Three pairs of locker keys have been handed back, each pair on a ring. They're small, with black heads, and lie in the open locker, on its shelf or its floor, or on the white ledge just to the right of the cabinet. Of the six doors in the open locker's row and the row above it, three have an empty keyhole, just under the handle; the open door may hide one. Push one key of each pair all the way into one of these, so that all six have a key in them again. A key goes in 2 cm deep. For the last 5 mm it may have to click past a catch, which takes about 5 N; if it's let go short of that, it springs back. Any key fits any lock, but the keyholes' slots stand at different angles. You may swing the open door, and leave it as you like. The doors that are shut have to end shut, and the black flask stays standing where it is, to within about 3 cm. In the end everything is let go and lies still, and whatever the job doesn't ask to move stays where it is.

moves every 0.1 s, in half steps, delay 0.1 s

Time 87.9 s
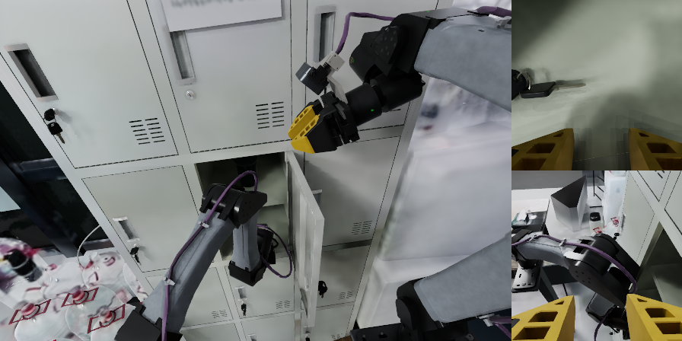C534 R512545344409541499498499600030 L491679392505558581600498495032

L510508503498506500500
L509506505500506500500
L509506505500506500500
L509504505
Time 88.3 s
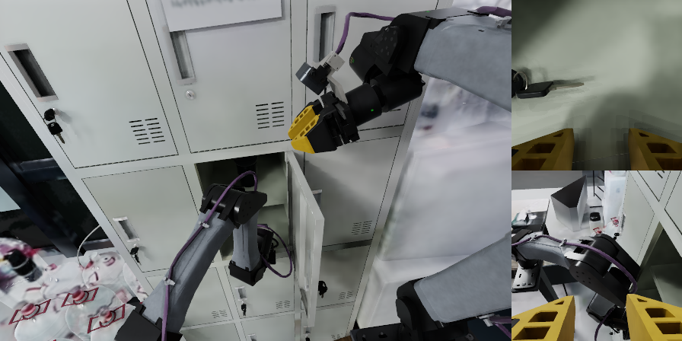C534 R512545344409541499498499600030 L491679392506559581600498495032

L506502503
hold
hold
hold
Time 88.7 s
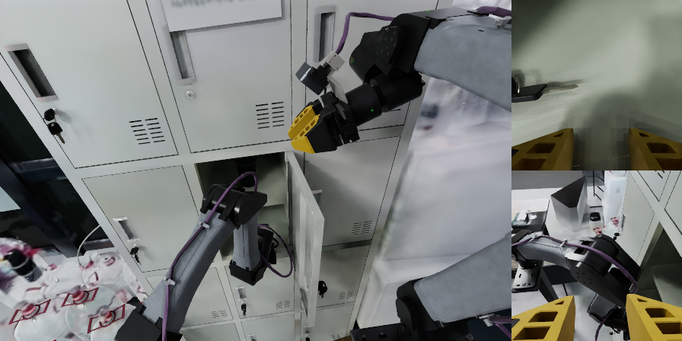C534 R512545344409541499498499600030 L492680392507559581600498493032

hold
L495492495500500500516
L487484490500500500516
L463480487502502500508
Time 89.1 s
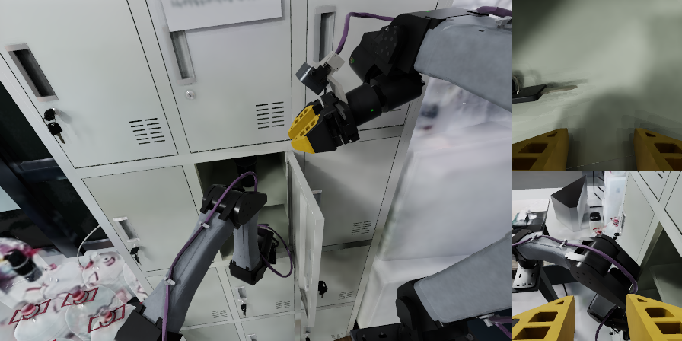C534 R512545344409541499498499600030 L492680392507559581600498492047

L442474482504504499500
L433472489506504499500
L440472494506506499500
L458470500508508497500
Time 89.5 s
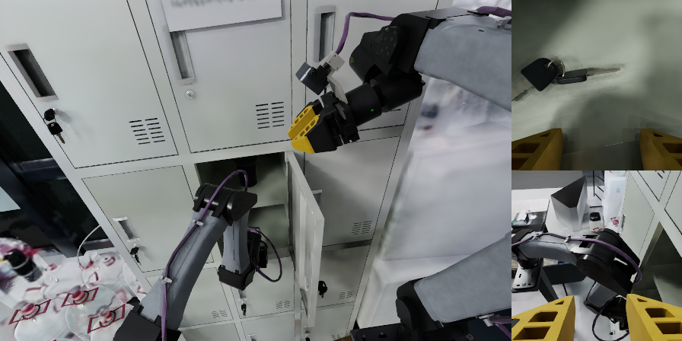C534 R512545344409541499498499600030 L480680389506559580600499493047

L482470501508508497500
L490470503511508495500
L494470503511508495500
L489468505513508496500
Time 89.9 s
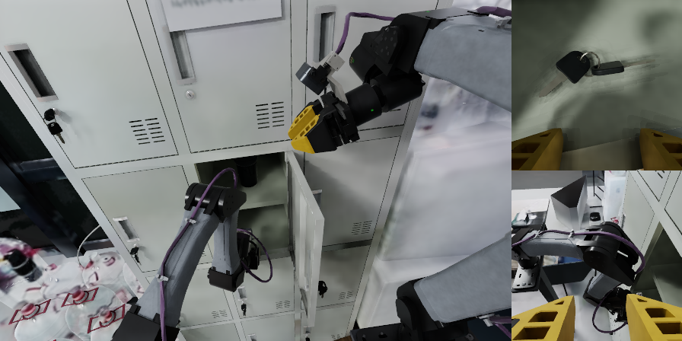C534 R512545344409541499498499600030 L476680388508560580600499490047

L487468506513506496500
L489470507513506496500
L492472503512506498500
L492474503512506498500
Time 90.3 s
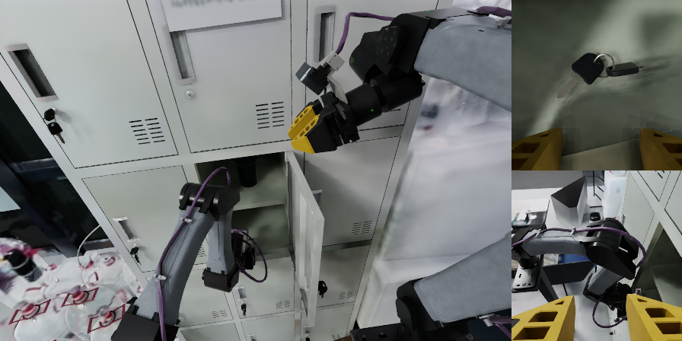C534 R512545344409541499498499600030 L473679388510559580599499488047

L494476501510504497500
L498478500510504497500
L502480500508504497500
L504480499508502497500
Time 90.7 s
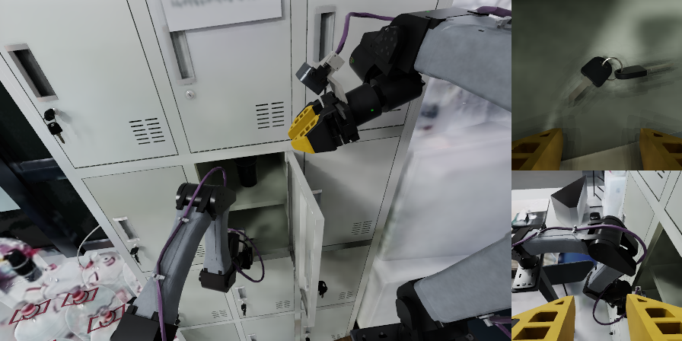C534 R512545344409541499498499600030 L471678388511558581599499487047

L504480501508502497500
L504480501508502497500
L504482503506502497500
L503486505506500497500
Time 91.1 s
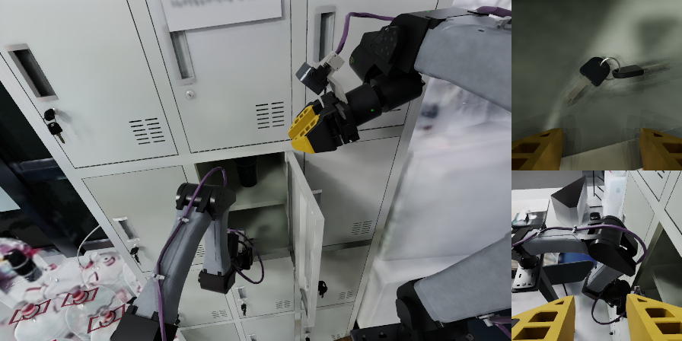C534 R512545344409541499498499600030 L472677388512556582599498486047

L501490504
L501492504
hold
hold
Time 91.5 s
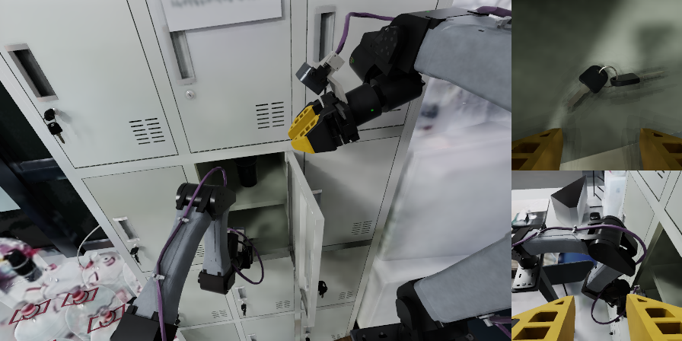C534 R512545344409541499498499600030 L472676388513554583599498486047

hold
L497502506500496500494
L496506512500492500494
L491512523500484500500
L487518535500476500500
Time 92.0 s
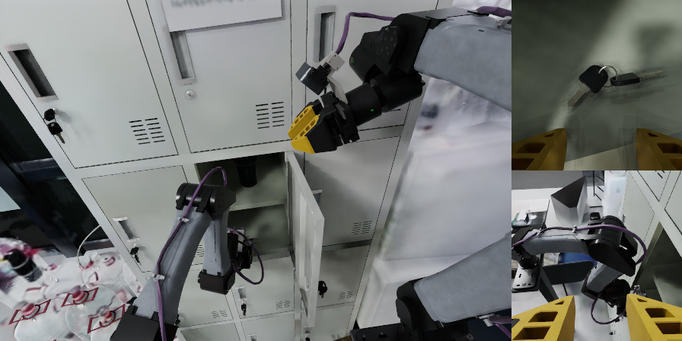C534 R512545344409541499498499600030 L472675390512553584599498487042

L483524538496474501500
L482536530492476503500
L485540520488482502500
L488542514485486504500
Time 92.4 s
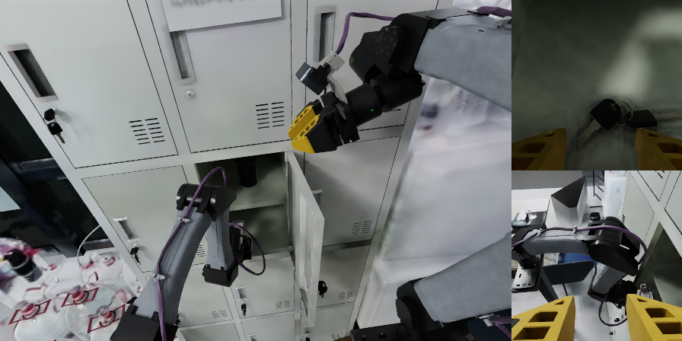C534 R512545344409541499498499600030 L470675398505549587600497496042

L489538505485490504500
L492534497487492504500
L495532491488492502500
L501530492490498503492
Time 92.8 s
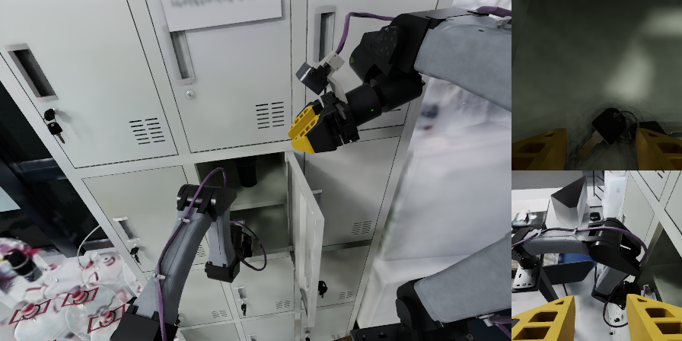C534 R512545344409541499498499600030 L470676399504551586600497497042

L507528493490502503492
L509526493492502503500
L515526494492508503491
L519526495492512503491
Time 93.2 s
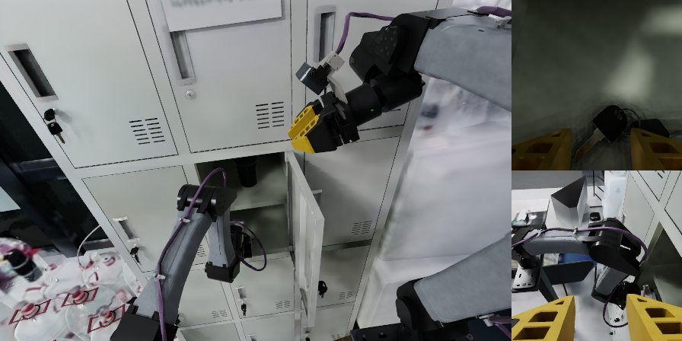C534 R512545344409541499498499600030 L470677399504551586600497498032

L519524495492512503500
L519522497492514503493
L519522497491514505493
L517522496493512505500
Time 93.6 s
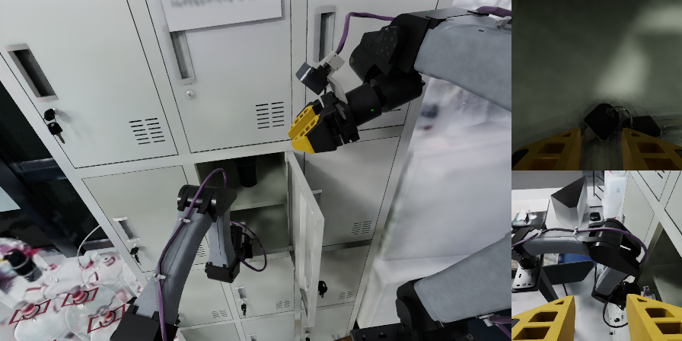C534 R512545344409541499498499600030 L472677399508552585600497492020

L510522497493508505500
L508522497492506503500
L506522497492504503500
L505522495492504503500
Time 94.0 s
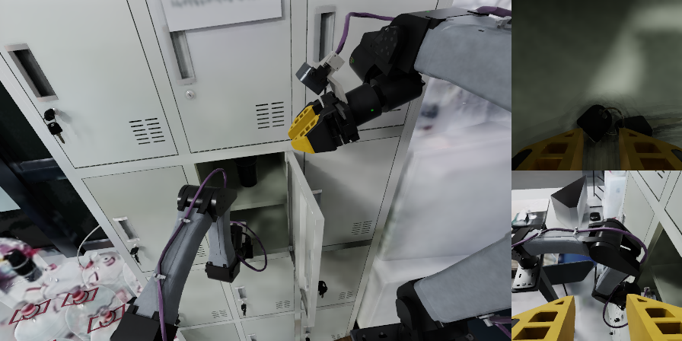C534 R512545344409541499498499600030 L473677399510552585599497490020

L505522497491504505500
L503522494494502503500
L503518492494502503500
L501512494
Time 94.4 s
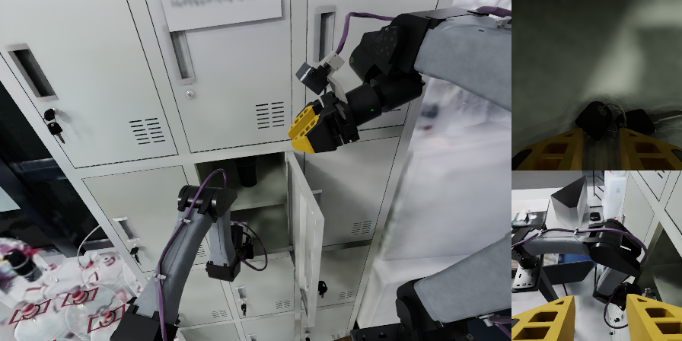C534 R512545344409541499498499600030 L473679399510554584599498489020

L503506496
L503504496
hold
hold
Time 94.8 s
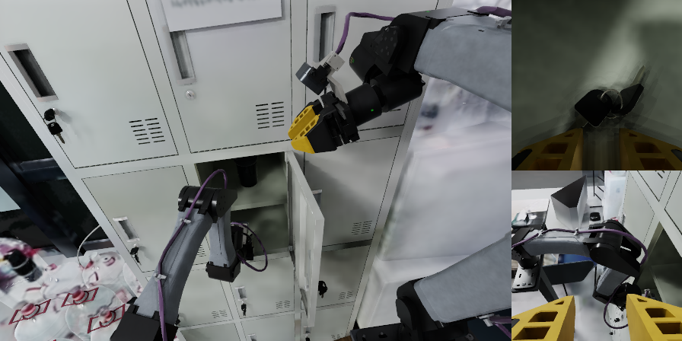C534 R512545344409541499498499600030 L473680398510555583599498489020

hold
L503488496
L503476494
L499476494
L495476493
L483476504504494499524
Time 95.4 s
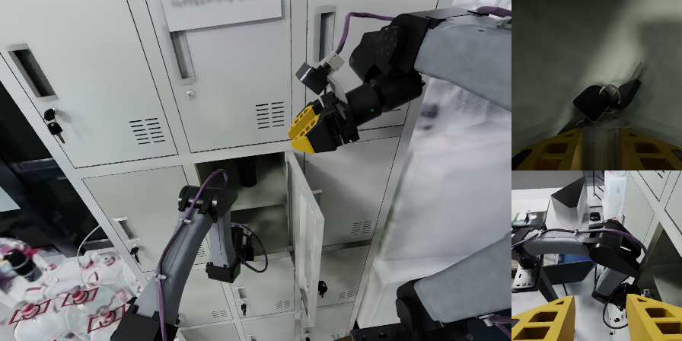C534 R512545344409541499498499600030 L473680397510555583599499488020

L479478509506490499524
L474478513506488499512
L478480515506488497500
L479484517506490497500
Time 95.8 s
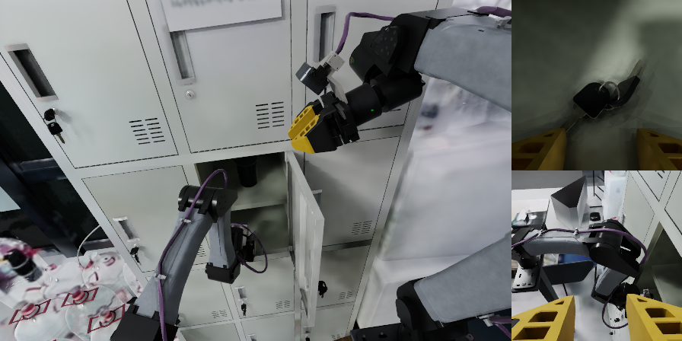C534 R512545344409541499498499600030 L473680397511556582599499488043

L481488520506490499500
L481492522506490499500
L481498520506490499500
L480506513504490499500
L479506507502490498500
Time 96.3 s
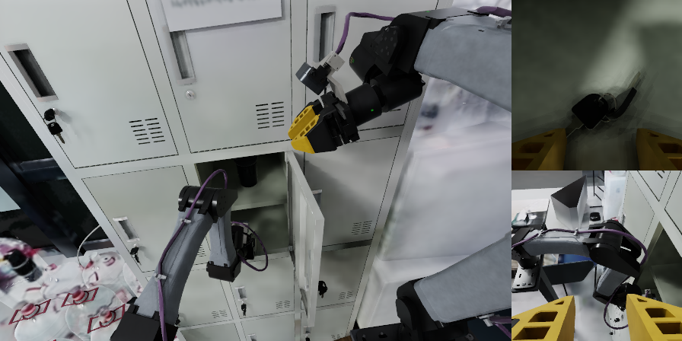C534 R512545344409541499498499600030 L474680399511554583599498488043

L477502507502490498500
L477502505502490498500
L477500505502490498500
L477500503502490498500
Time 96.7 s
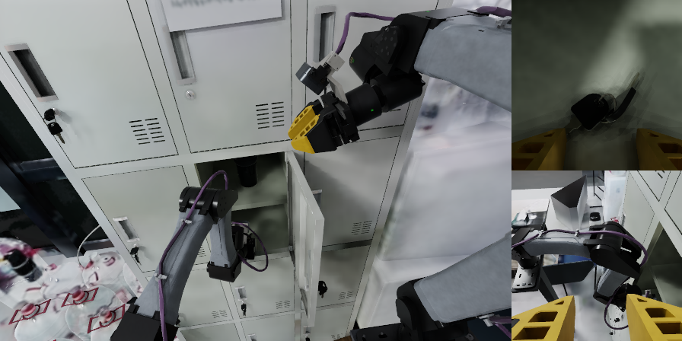C534 R512545344409541499498499600030 L474680400511553584599498488043

L477502503500490498500
L477502503500490500500
L482502501500492500500
L490502501500494500500
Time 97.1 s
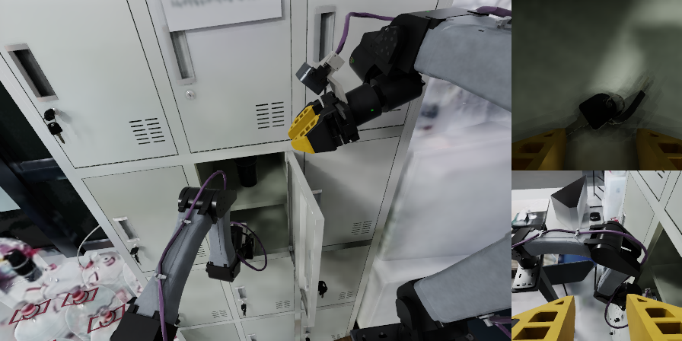C534 R512545344409541499498499600030 L472680400508553584600498491043

L496502499
hold
hold
hold
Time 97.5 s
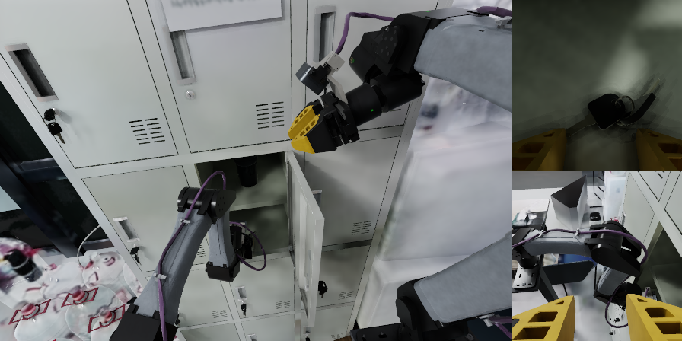C534 R512545344409541499498499600030 L471680400507553585600498493043

hold
L507500495502496498500
L511498493502490498500
L513498492505486497500
L517496490506484497500
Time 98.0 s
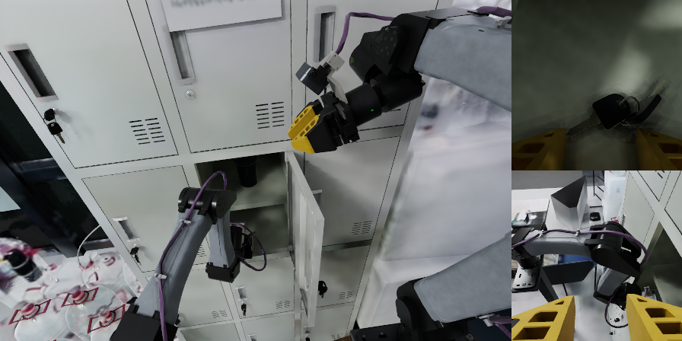C534 R512545344409541499498499600030 L471680400503552585600498498043

L522496489507484495500
L524494489507484495500
L519494493505490495500
L515494496505494497500
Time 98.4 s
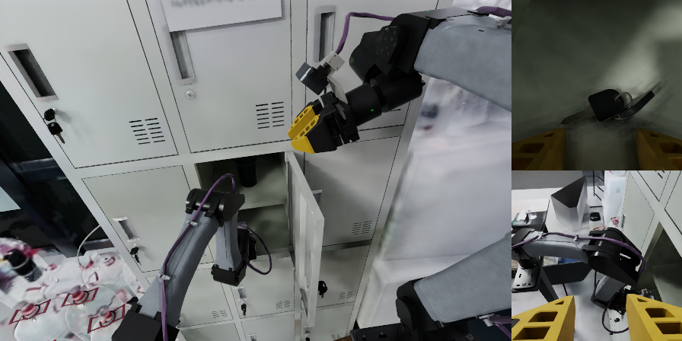C534 R512545344409541499498499600030 L473680399496550587600497507043

L510496501505498497540
L510496503506500499540
L509498511506502499524
L508500517506502499505
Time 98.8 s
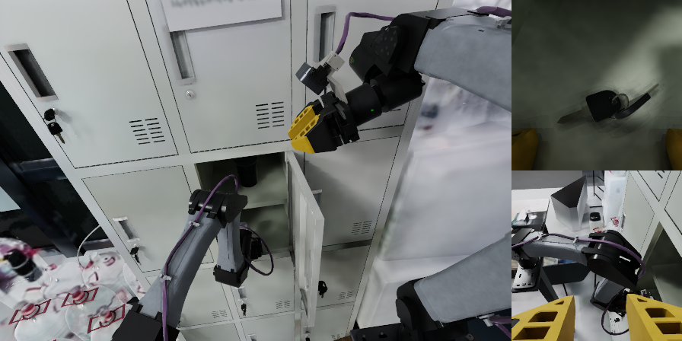C534 R512545344409541499498499600030 L473679399494548588600496509085

L507500521506504499500
L509500519504504501500
L508502517
L506502517
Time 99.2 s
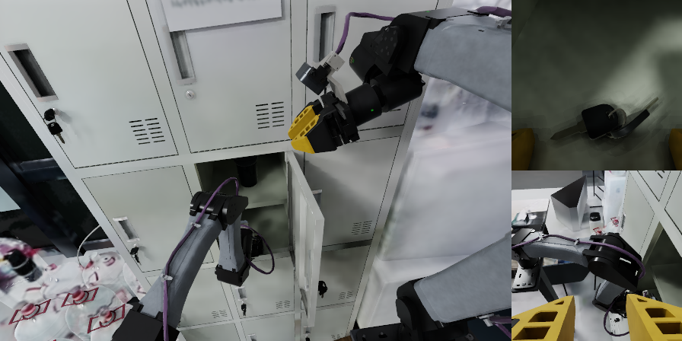C534 R512545344409541499498499600030 L473679402494545589599495509087

L506502517500506500500
L506504517500506500500
L508504513500508502500
L509504507498508502500
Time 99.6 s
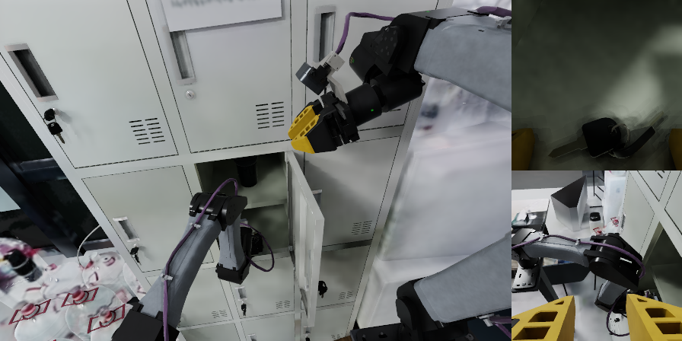C534 R512545344409541499498499600030 L473679405493543590599495510087

L510504501498508502500
L510504501498508502500
L508504501498508502500
L508504501498508502500
L508504499496508501500
L508504499496506499500
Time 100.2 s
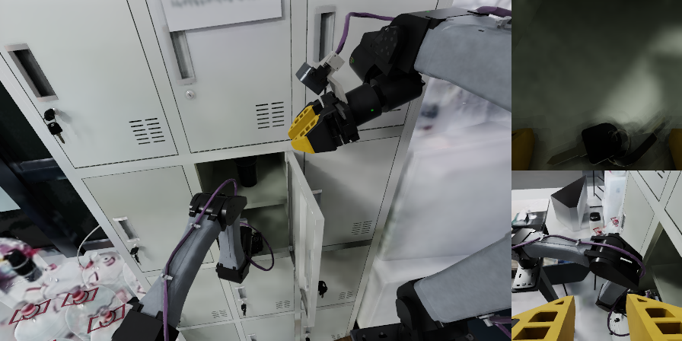C534 R512545344409541499498499600030 L473679406494543590599495509087

L508504499
L508504499
L506504499
L506504499
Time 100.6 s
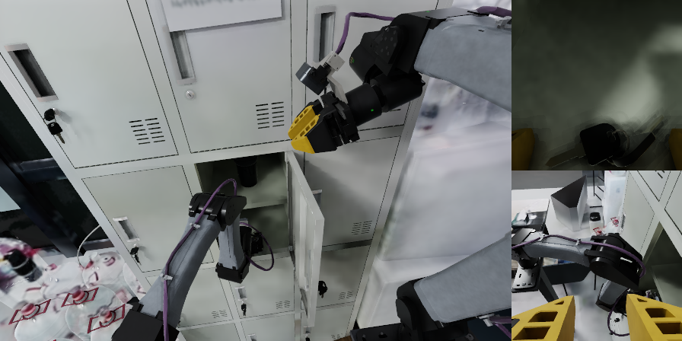C534 R512545344409541499498499600030 L473679406495543590600496508087

L505504497
L505504497
L505504497
L505504497
L504504499
L502504498
L502502498
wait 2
L503502496
L503502492498504498500
L503504490
L504504486
L502504482498506500494
L501506480498506500494
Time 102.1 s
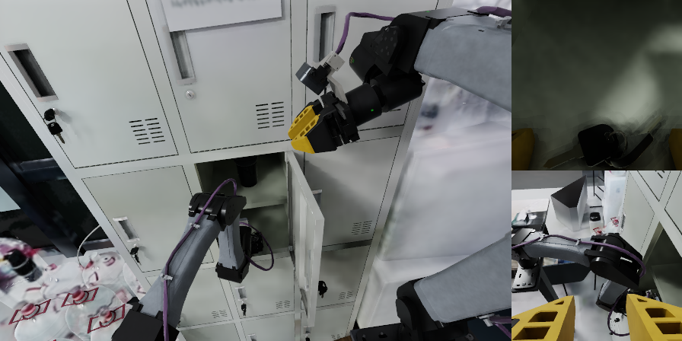C534 R512545344409541499498499600030 L473679406496543590600495507085

L501506478498506500490
L503506478498506500493
L503506476498506502490
L501506476498504502493
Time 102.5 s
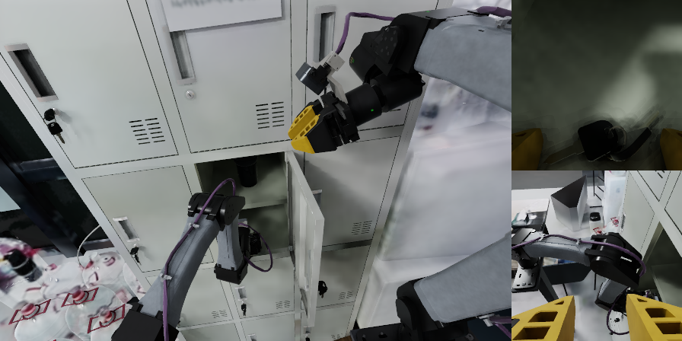C534 R512545344409541499498499600030 L473679405499543590600494504072

L501506476497504504489
L499504478497504504492
L499504478499504504490
L497506475499504506492
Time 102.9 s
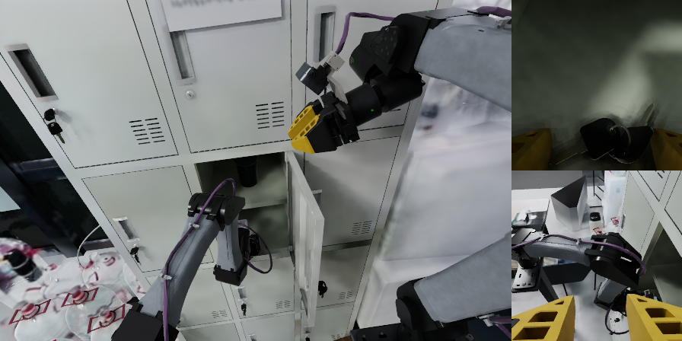C534 R512545344409541499498499600030 L474679404502542591600493501059

L496508473497504508489
L492508473497502510492
L490508472497500510489
L489508474499500510493
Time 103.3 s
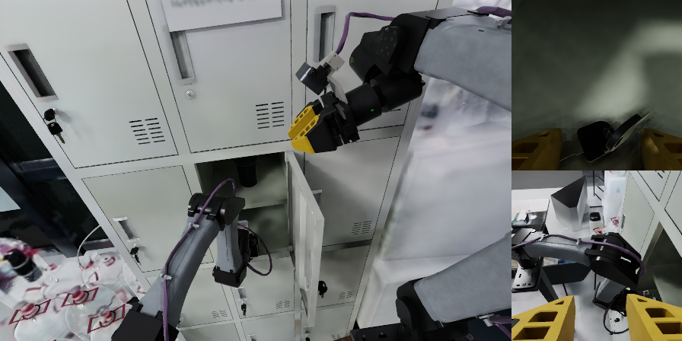C534 R512545344409541499498499600030 L475679403504543590600493499045

L491508477499502510490
L491508477499502510493
L491508479499502510490
L489506480499500510493
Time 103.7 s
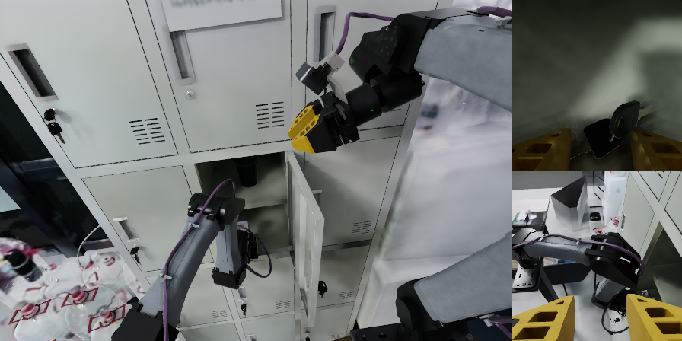C534 R512545344409541499498499600030 L476679401506543590600493497033

L488508482499498510489
L488506484499498510493
L486508484499498510500
L486508484498496512500
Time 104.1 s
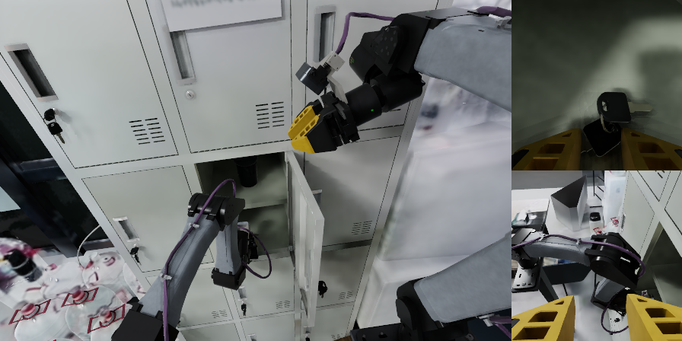C534 R512545344409541499498499600030 L476679401507543590600493495023

L486508486499496510500
L487506490499496508500
L489506492499496506500
L489506494499496504500
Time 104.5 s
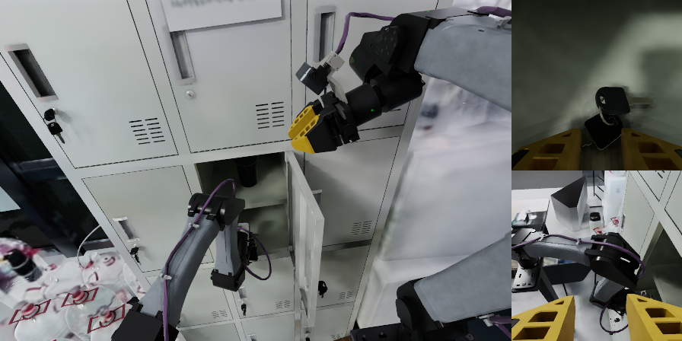C534 R512545344409541499498499600030 L475679400507543590600496494023

L490506497
L492506497
L492504497
L494504497
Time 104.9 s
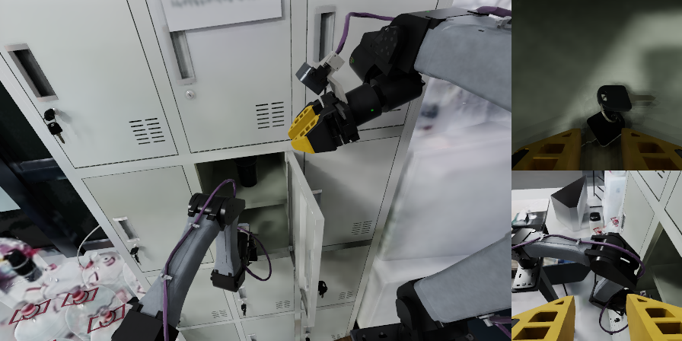C534 R512545344409541499498499600030 L475679399506543590600497495023

L494504497
L496504499
L496504499
L498504500
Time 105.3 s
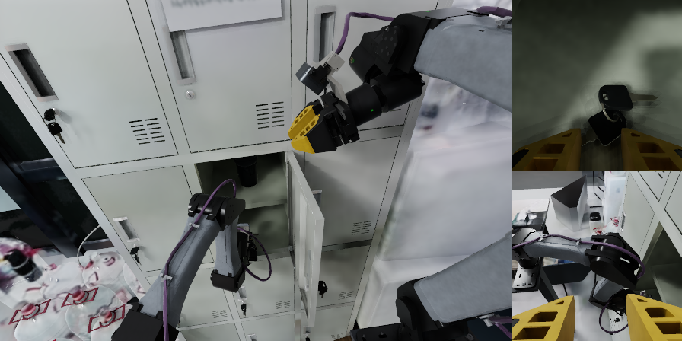C534 R512545344409541499498499600030 L475679399505543590600497496023

L498504498
L500504498
L500504500
hold
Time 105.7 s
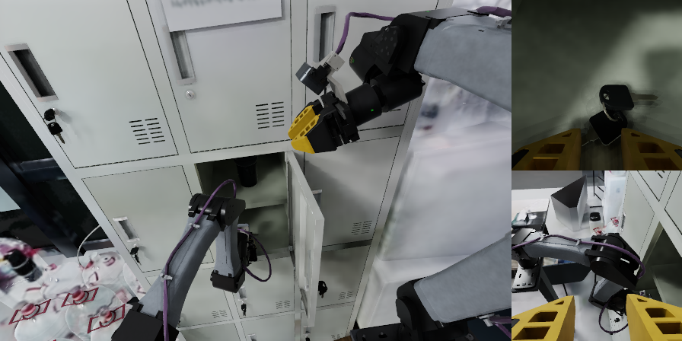C534 R512545344409541499498499600030 L475679399505543590600497496023

L500504498
L498504498
L500504498
L500504498
L502506498498494500500
L502506498500488500500
L505506497500474500500
L508506497498464498500
L513506496496458497500
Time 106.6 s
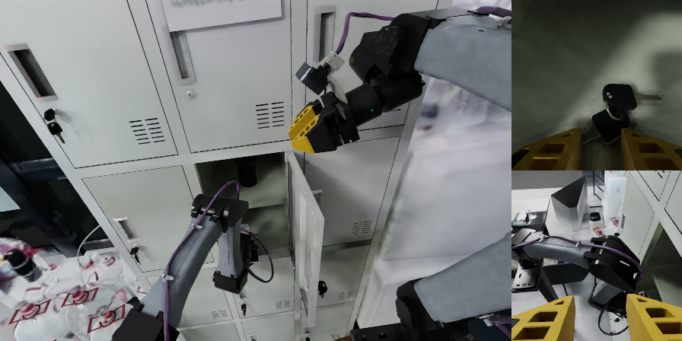C534 R512545344409541499498499600030 L474679399495541591600499506023

L515506496497456495500
L512502500499454496500
L516502500497456495500
L518502499495460495500
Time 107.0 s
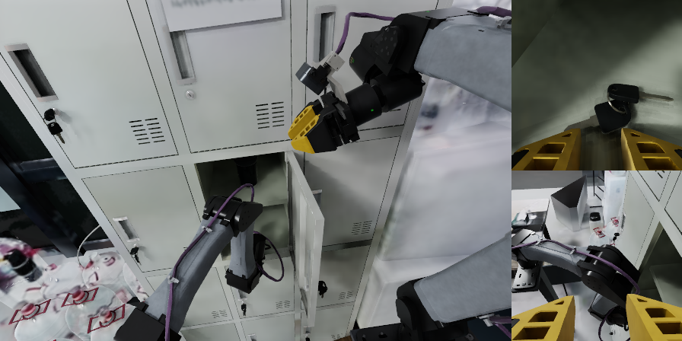C534 R512545344409541499498499600030 L475680398475540588596499527023

L520502499493462495500
L521504497491476495500
L521504497491490495500
L521504497491500493500
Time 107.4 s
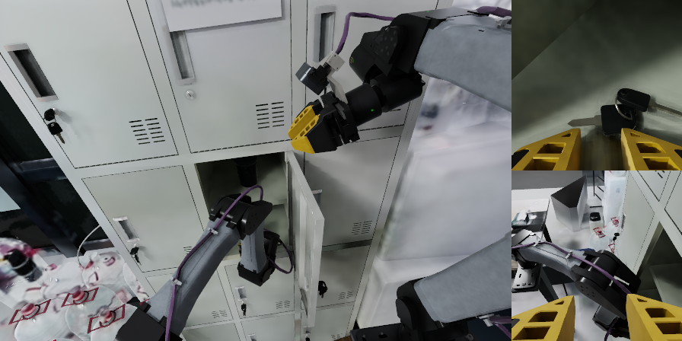C534 R512545344409541499498499600030 L475680398456538582588499547023

L522504499491506493500
L522502501491506493500
L522502501491508495500
L524502503491508495500
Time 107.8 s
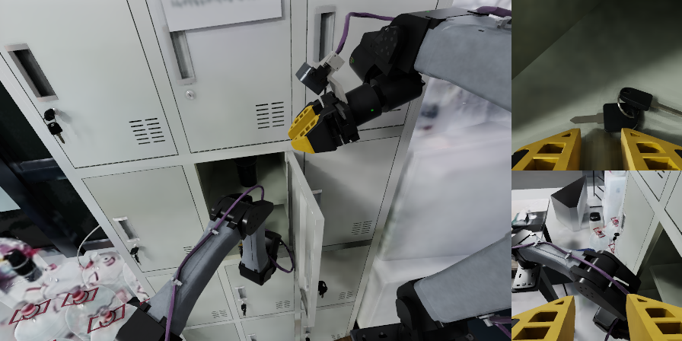C534 R512545344409541499498499600030 L475680397456538581587498549023

L524504501491508495500
L524504503491508495500
L524504503491508495500
L524504503491508495500
L524502503491508495500
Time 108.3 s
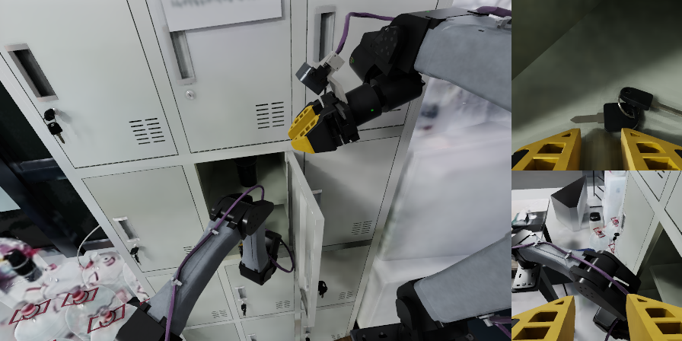C534 R512545344409541499498499600030 L475680397455538581587499549023

L524502503491508493500
L518494499491510493500
L515486494491510495500
L515480494489522492500
L514476498489534492500
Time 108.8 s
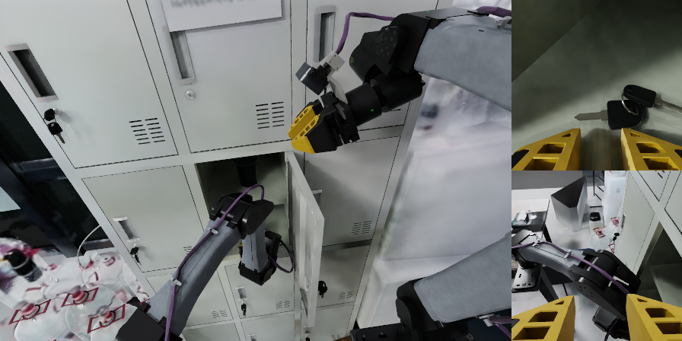C534 R512545344409541499498499600030 L474680395456540580588500548023

L519476509491546491500
L523476521493556491500
L524476528495560491500
L525476526495564495500
